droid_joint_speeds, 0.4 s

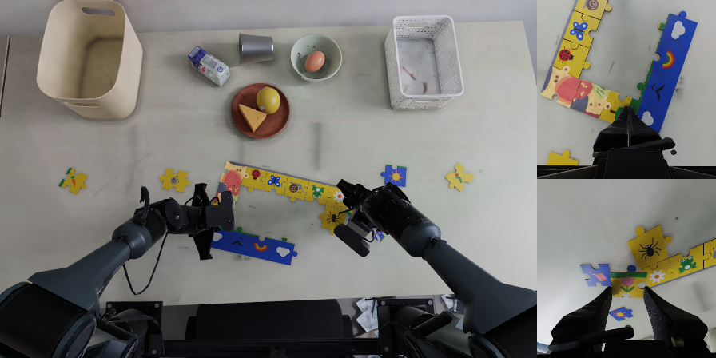R joints 26 96 -44 -13 41 -104, 254 -215 46, 12 -11 -99, 65 76 -1, 50. L joints -25 103 -38 -44 27 98, 228 119 15, 5 -35 -94, -100 -9 -1, 0. Camera 156 7 834, 21 -1 -98, -1 -100 0

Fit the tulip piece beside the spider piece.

[0.51, -0.08, 0.09, 0.01, 0.01, 0.14, 0.52, -0.01, 0.00, 0.00, 0.00, 0.00, 0.00, 1.00]
